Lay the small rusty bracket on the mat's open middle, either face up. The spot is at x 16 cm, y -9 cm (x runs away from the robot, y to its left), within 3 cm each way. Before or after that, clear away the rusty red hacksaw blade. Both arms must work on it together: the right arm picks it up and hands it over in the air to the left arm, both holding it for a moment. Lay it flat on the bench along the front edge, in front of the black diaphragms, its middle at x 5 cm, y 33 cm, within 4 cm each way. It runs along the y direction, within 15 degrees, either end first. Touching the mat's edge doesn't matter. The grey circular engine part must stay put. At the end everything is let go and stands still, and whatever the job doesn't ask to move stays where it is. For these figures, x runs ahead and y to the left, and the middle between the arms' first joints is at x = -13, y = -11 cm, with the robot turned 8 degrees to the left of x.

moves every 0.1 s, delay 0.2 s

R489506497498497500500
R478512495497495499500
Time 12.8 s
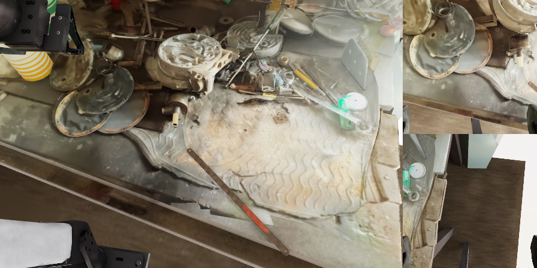C557 R617566313505588548599502487098 L432569340505591542599499489098

R467519491495492498490
R462519488495492498490
R463517487496494498494
R477511491498497498500
R478513492497498498492
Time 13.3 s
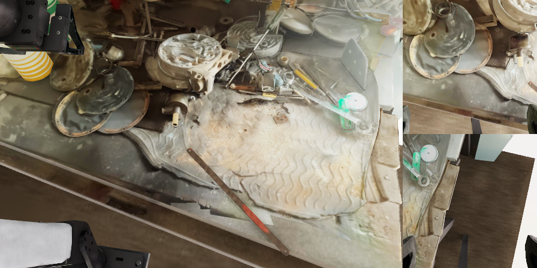C557 R608572312501590543600501497089 L432569340505591542599499489098

R475515492497497498492
R466519490495495498500
R475514491496497499500
R477513491497498498493
R474515490497497498493
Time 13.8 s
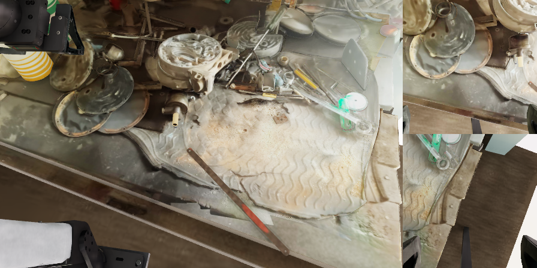C557 R593580308498593537600499510082 L432569340505591542599499489098

R466520488495495498500
R476514491497497498500
R477514492497498498492
R475517492496497497492
R467522490494495497500
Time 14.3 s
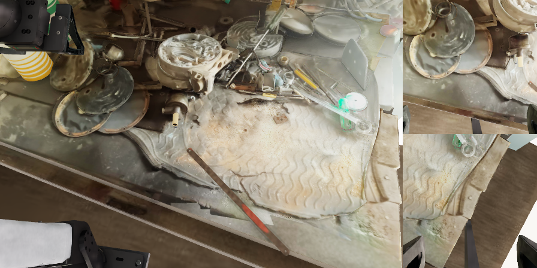C557 R581586304496595532598497519074 L432569340505591542599499489098

R476519493495497498500
R476519493495498498493
R473519493495497497493
R466522490494494497500
R475519492495496497500
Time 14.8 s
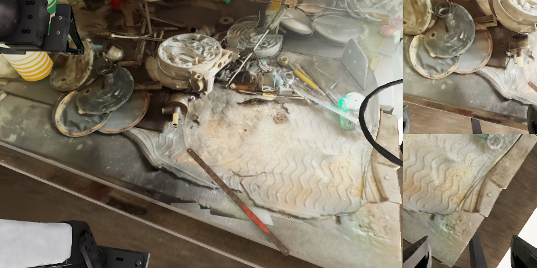C557 R569592301495596526596497528064 L432569340505591542599499489098

R476519492495497497492
R473519492495496497492
R467523490494494497500
R475519492495496497500
R475517491495496498493
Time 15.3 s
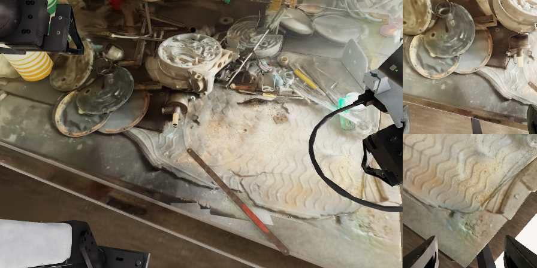C557 R556600298496598519592496538055 L432569340505591542599499489098

R471518490494495498493
R465521488493493498500
R471516491494495499500
R470513492495495500492
R467512491495494500492
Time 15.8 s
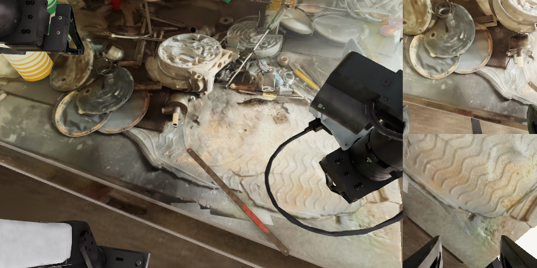C557 R544609294499599512588495547048 L432569340505591542599499489098

R461517489493492499500
R470515490494493499500
R472516490494494499495
R472515490494494499495
R468517490494493499500
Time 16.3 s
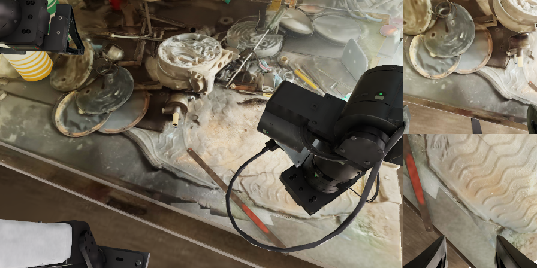C557 R531616292499600506583497555040 L432569340505591542599499489098

R471518490494493499500
R478515490495495499500
R483511492496496500500
R486509493497497500500
R488508494497497499500
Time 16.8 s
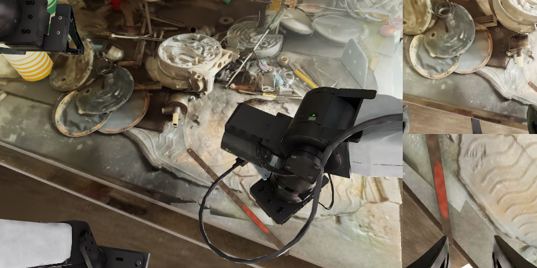C557 R521623290500600502579499561037 L432569340505591542599499489098

R490507494497497499500
R491506494497498499500
R492506493497498499500
R492506493497498498500
R493506494497498498500
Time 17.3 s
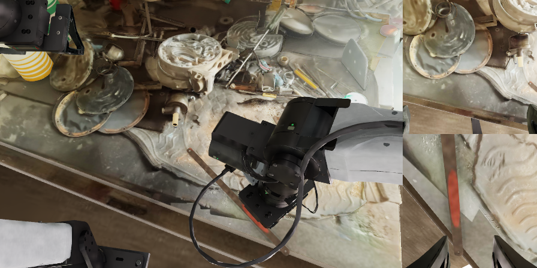C557 R517626289500600500578500563037 L432569340505591542599499489098

R495504494497498498500
R498502495498499499500
R499500495
R500500495
R501500494498499498500
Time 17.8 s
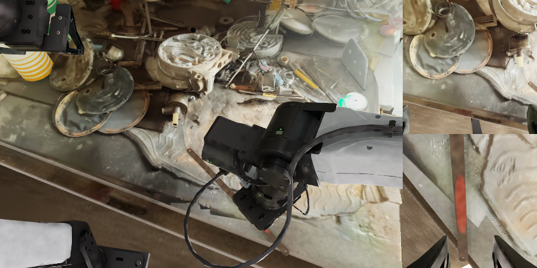C557 R515628289500600500577500564037 L432569340505591542599499489098

R501500494497499498500
R501500494497499498500
R501500494497499498500
R501500494498499498500
R501500494498499498500
R502501495498499498500
R502501495498499498500
R502501496498499498500
R502501495498499498500
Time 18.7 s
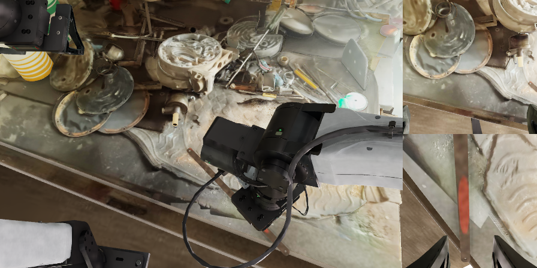C557 R515628288499600500577501564037 L432569340505591542599499489098

R501511494498499498494
R499520493498499498494
R499525493498498498500
R501528492497498497500
R501524493498499497500
R501520494
R501516494
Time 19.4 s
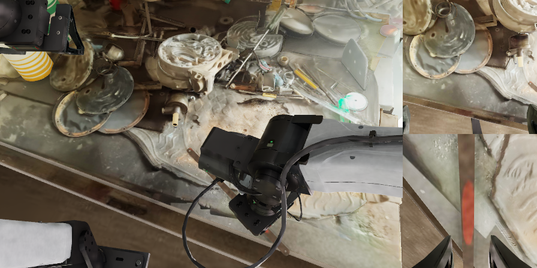C557 R514633288499600499576501565031 L432569340505591542599499489098

R503515495
R504516495
R505517495498500497500
R506517495498500497500
R506514495498500497500
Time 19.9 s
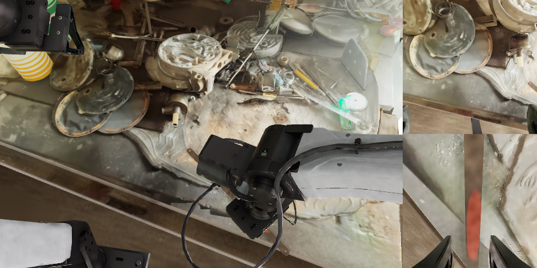C557 R512637287499600500576501565031 L432569340505591542599499489098

R506510495498500497500
R505508495498500497500
R506507495498500497500
R506507494498500497500
R506507494498500497500
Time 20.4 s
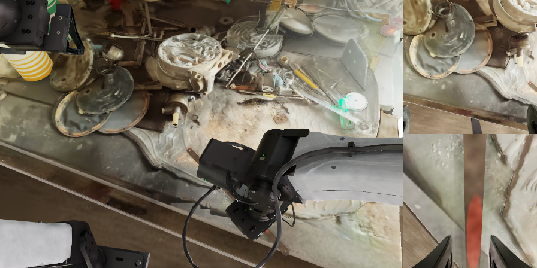C557 R512639287498600500576501565031 L432569340505591542599499489098

R507507494498500497500
R507507494498500497500
R507507494498500497500
R507506494498500497500
R506506494498500497500
R507505494498500497500
R507505494498500497500
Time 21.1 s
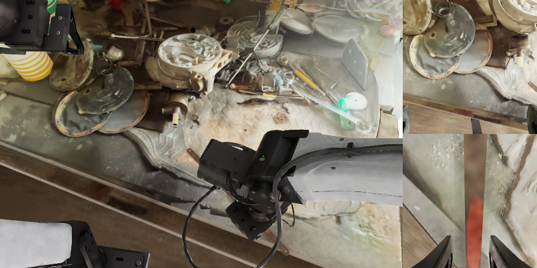C557 R512640287498600500576501565031 L432569340505591542599499489098

R507505494498500497500
R507507494498500497500
R506508494498500497500
R505507495498500497500
R504505496
R504505496
R503505496
R504505496
R504505496
R503504496
R504504496
R503504496
R503504496
R503504496
R504504496
R503504496
R503504497
R503504497
R503503497
R503502497
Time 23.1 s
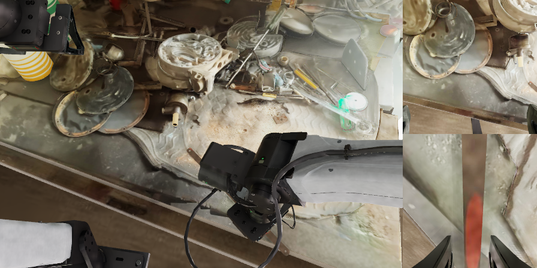C557 R513641287500600499576501566031 L432569340505591542599499489098

R503502497
R503502497
R503502497
R503502497
R503502497
R503502497
R503502498
R502501499
R502501499
R502501499
R502501499
R502501499
R502501498
R502501499
R502501499
R502501499
R502501499499500499495 L508506497498495499495
R502501499499500499495 L516511494496490498495
R502501499500500499494 L524517491493485497494
R502501500500500499494 L524517489493480497494
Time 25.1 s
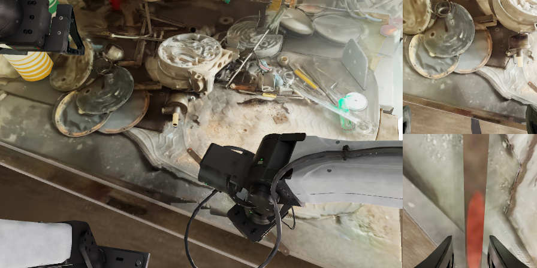C557 R513641286500600498576501565028 L433570340506591541599499490095

R502501500500500499494 L523517488493476498494
R502501501500500499494 L522518487493473498494
R502501501500500499494 L522518486493472498494
R501501501501500500494 L521520486492471498494
R501501501501500500494 L521522487491471498494
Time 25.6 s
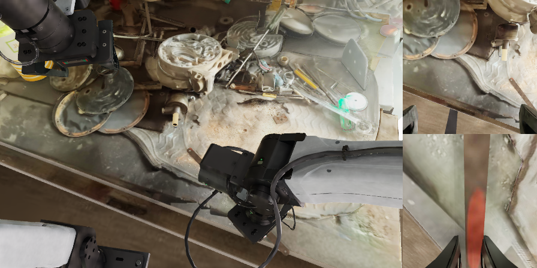C557 R514641286501600497576501565018 L446578336503595531600495507084

R501501501501500500494 L521524487489471498494
R501501502501500500495 L521525486489472498494
R501501502501500500495 L521524485489472499494
R501492502501499500495 L520524484489473499494
R501483502501498500507 L520524485489473499494
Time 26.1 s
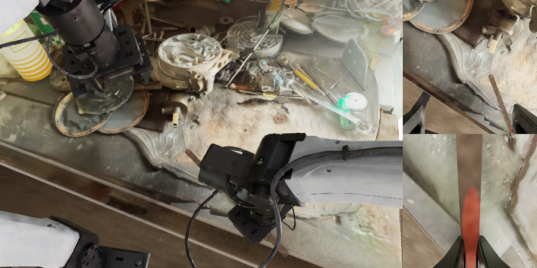C557 R514641286501600497576501565013 L458586332500598521593492535073

R500469503501496500500 L516523486490475500494
R497455505501495501500 L514521487491477499494
R494448507502494502500 L512519488492480499494
R489449514503491503500 L512520488492482499494
R489455518502489503500 L513521488492484499494
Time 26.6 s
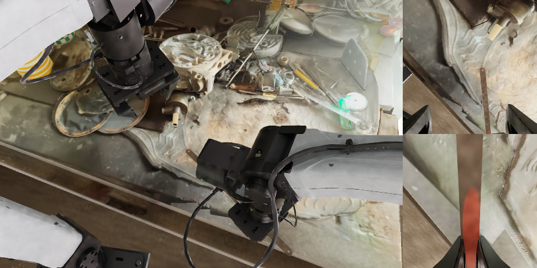C557 R514636285504600496575500566013 L466595328498599511581495559062

R489462520502489503500 L511521488492487499494
R492473518501490501500 L509518489493489500500
R497486516501492499500 L507517489494490500500
R497491513501493499500 L506516490495491500500
R497492512501494500500 L504515490495492501500
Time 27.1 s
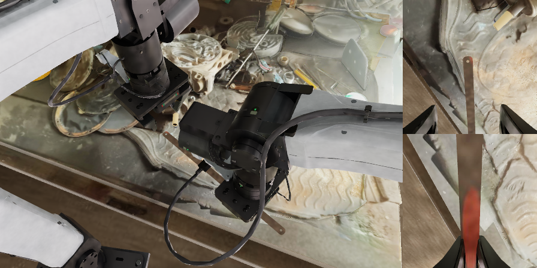C557 R508622290501600497568501574013 L471602325500600505571497571053

R495491513502494502500 L502513491495493501500
R494491514502495502500 L502511491495494501500
R494491514502496503500 L501512491495495501500
R493492514503496503500 L501512490495495501500
R494492512503496503500 L500511491495496502500
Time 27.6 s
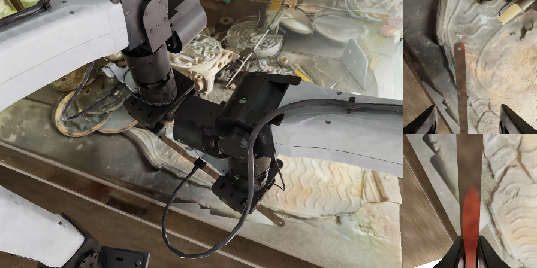C557 R508622292504600496563501577013 L473606324501600503565497576053

R495492511503497503500 L499508492495497502500
R495492510503498503500 L498505492495498502500
R496493510503498503500 L497504492496498502500
R496493510503499503500 L497504492496499503500
R496493510503499503500 L496504492496499503500
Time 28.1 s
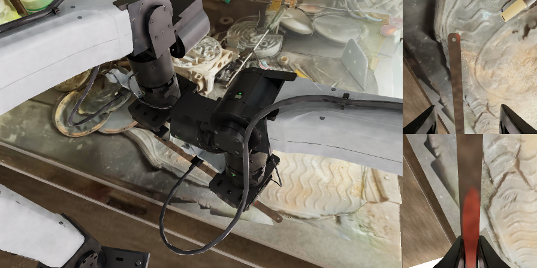C557 R507622293504600496562501579013 L474608324502600502563497578053

R496493510503499503500 L496504492496499503500
R496493510503499503500 L496504492496499503500
R496492510503499503500 L495504492496499503500
R496493510503499503500 L495504492496499503500
R497494508502499503500 L495504492496499503500
R498495506502499502500 L495504492495499503500
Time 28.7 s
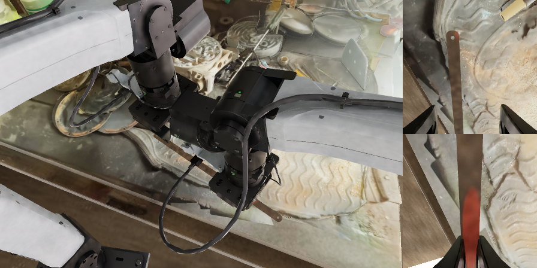C557 R507621294504600496561501579013 L475608324503600502562497578053

R498495506502499502500 L495504491495499503500
R498495506502499502500 L495503492496500503500
R498496506502499502500 L495503492496500503500
R498496506502499502500 L495503492496500503500
R498495506502499502500 L495503492496500503500
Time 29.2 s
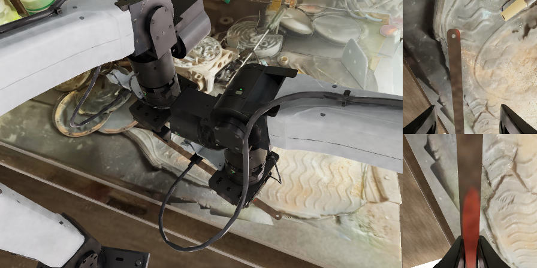C557 R507621294503600496561501579013 L475608324502600501562498578053

R497495506502499502500 L495503492496500503500
R498495506 L495503492496500503500
R497496506502499502500 L496502492496500503500
R497496506502499502500 L497501494497500502500
R498496506502499502500 L498500497
R498496506502500502500 L499500498
R498496506502500502500
R497496506502500502500
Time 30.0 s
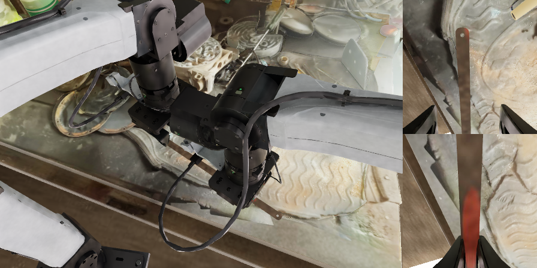C557 R507621294503600496561501579013 L474609322500600498562501578053

R498496506502500502500
R497495506502500502500
R497495506502500502500
R498496506502500502500
R498496506502500502500
R498496506502500502500
R498496506502500502500
R498496506502500502500
R498496506502500502500
R498496505502499502500
R497496504
R496496503
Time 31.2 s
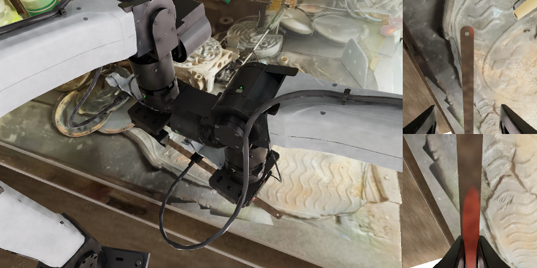C557 R507621295503600496561501579013 L474609321500600498562502578053

R496496502
R497497502
R497497502
R497497502
R498498501 L500509500
R499499500500500500500 L501516499
R500500500 L502519500
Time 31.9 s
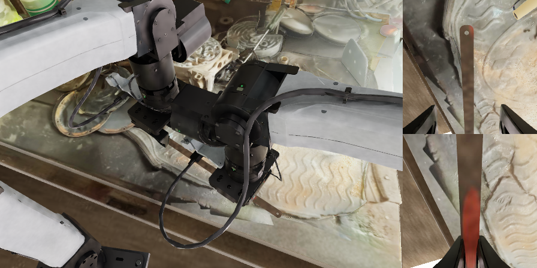C557 R507621295503600496561501579013 L474609321500600497562502578053

L505517504503499498500
L506513506504499497500
L506511507504499497500
L506507507504500497500
L506506507503500498500
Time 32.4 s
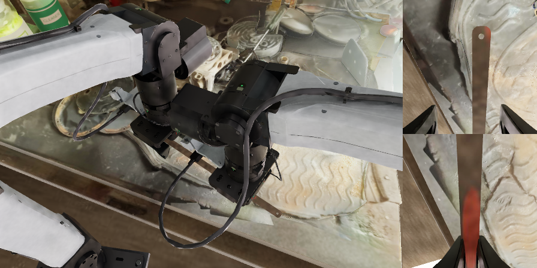C557 R507621295503600496561501579013 L473616319498600495562505578053

L505507506503500498500
L504508506502500498500
L503509505
L504505506
L504503506
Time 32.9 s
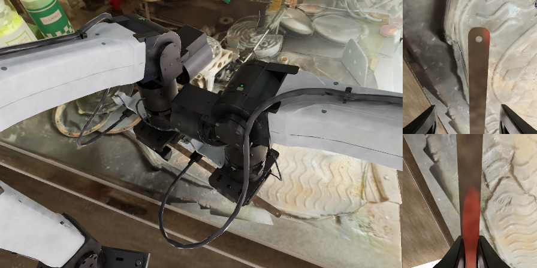C557 R507621295503600496561501579013 L473619319499600496562504579053

L503501506502500499495
L503501505502500499495
L502501505502500499494
L502501505502500499494
L502500504502500499494
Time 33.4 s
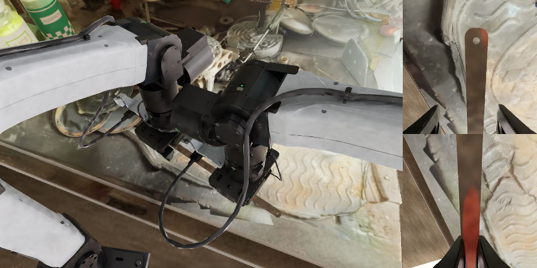C557 R507621295503600496561501579013 L473620320499600496562504579047

L502500504502500499494
L502500504502500499494
L502500504502500499494
L502500504502500499494
L502500504502500499494
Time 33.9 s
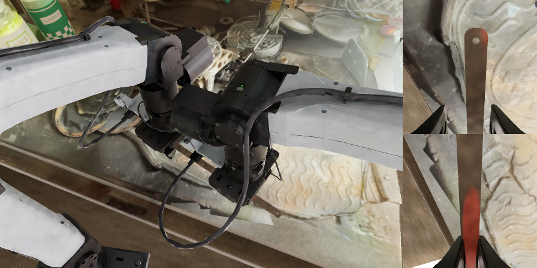C557 R507621295503600496561501579013 L473620320499600496562503579036

L502500504502500499494
L501500503501500499494
L501499502501500500494
L500499502501500500494
L500499501500500500494
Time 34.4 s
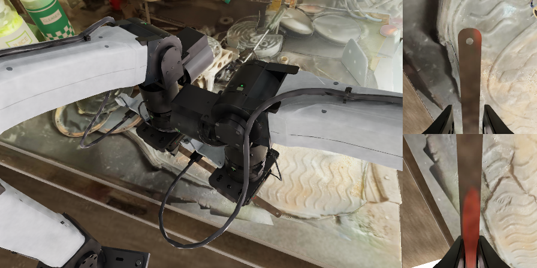C557 R507621295503600496561501579013 L474621320500600497562502579025

L500499501500500500494
L500499501500500500494
L500499501500500500494
L499499501500500500494
L499499500500500501495
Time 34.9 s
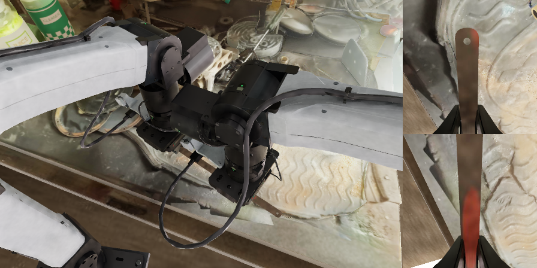C557 R507621295503600496561501580013 L474621321500600498562502579014

L499499500500500500495
L499499500500500500495
L499499500500500500507
hold
hold
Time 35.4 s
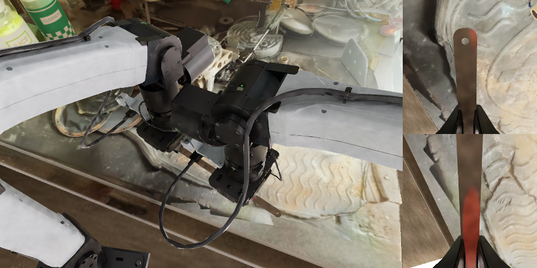C557 R507621295503600496560501580013 L474621321500600498562501579012

hold
R500500500500500500527
R500500500500500500527
R500500500500500500517
hold
